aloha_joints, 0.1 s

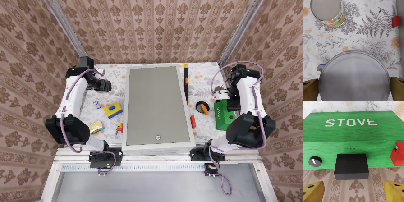R joints -18 89 85 -82 17 -99, 253 -433 187, -3 -30 -95, 99 -13 1, 66. L joints 1 90 90 -68 1 8, 355 328 212, 37 1 -93, -6 -100 -3, 76. Camera -108 3 845, 50 3 -87, 0 -100 -3
[0.020, 1.564, 1.570, -1.186, 0.026, 0.140, 0.82, -0.315, 1.548, 1.480, -1.436, 0.300, -1.736, 0.71]

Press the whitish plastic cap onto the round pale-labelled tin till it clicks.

[0.066, 1.658, 1.541, -1.049, 0.040, 0.101, 0.71, -0.315, 1.548, 1.480, -1.436, 0.300, -1.736, 0.71]
